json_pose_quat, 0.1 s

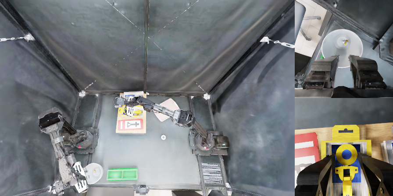R 212 146 152, 1 51 -86, 100 -5 -1, 38. L -226 350 173, 2 1 -100, 87 50 2, 19. Camera -164 1 1135, 44 -2 -90, 1 -100 3
{"right": {"position": [0.212, 0.146, 0.152], "rotation": [0.189, -0.699, -0.664, -0.188], "gripper": 0.038}, "left": {"position": [-0.226, 0.350, 0.173], "rotation": [0.008, 0.500, 0.866, 0.007], "gripper": 0.019}}

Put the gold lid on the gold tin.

{"right": {"position": [0.211, 0.145, 0.143], "rotation": [0.184, -0.701, -0.665, -0.182], "gripper": 0.000}, "left": {"gripper": 0.020}}
